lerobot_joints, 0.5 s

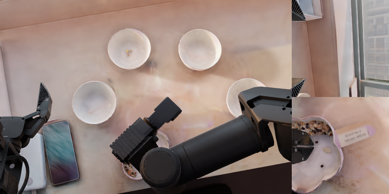R joints -59 -9 102 -106 -156 -68 -73, 282 57 18, 0 0 -100, -82 -57 0, 4. L joints 22 23 13 -136 26 39 -3, 474 296 211, 94 -14 -31, -15 -99 -1, 108. Camera 208 54 998, 22 -4 -98, -18 -98 0
{"right_j1.pos": -59.1, "right_j2.pos": -9.3, "right_j3.pos": 102.1, "right_j4.pos": -105.8, "right_j5.pos": -156.0, "right_j6.pos": -67.6, "right_j7.pos": -73.4, "right_grip.pos": 3, "left_j1.pos": 21.8, "left_j2.pos": 22.8, "left_j3.pos": 13.4, "left_j4.pos": -135.8, "left_j5.pos": 25.7, "left_j6.pos": 38.9, "left_j7.pos": -2.9, "left_grip.pos": 100}

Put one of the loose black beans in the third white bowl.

{"right_j1.pos": -63.6, "right_j2.pos": -10.0, "right_j3.pos": 102.0, "right_j4.pos": -111.6, "right_j5.pos": -157.7, "right_j6.pos": -71.4, "right_j7.pos": -76.1, "right_grip.pos": 1, "left_j1.pos": 21.8, "left_j2.pos": 22.8, "left_j3.pos": 13.4, "left_j4.pos": -135.8, "left_j5.pos": 25.7, "left_j6.pos": 38.9, "left_j7.pos": -2.9, "left_grip.pos": 100}
